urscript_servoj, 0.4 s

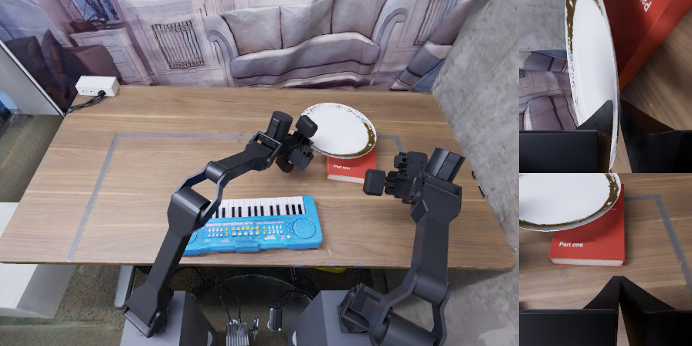R joints -29 66 53 -33 -17 -16, 309 -364 178, 72 -6 -69, -10 -99 -2, 0. L joints -36 135 102 5 19 99, 495 -177 103, 49 -76 -43, -24 36 -90, 3. Camera -114 10 822, 56 -3 -83, -1 -100 3
servoj([-0.5129, 1.1588, 0.9290, -0.5836, -0.3042, -0.2806]) # right
rq_move(255) # right
servoj([-0.6240, 2.3575, 1.7871, 0.0935, 0.3362, 1.7288]) # left
rq_move(245) # left

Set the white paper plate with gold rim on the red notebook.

rq_move(253) # right
servoj([-0.6932, 2.4508, 1.9427, 0.0169, 0.3467, 1.7373]) # left
rq_move(255) # left
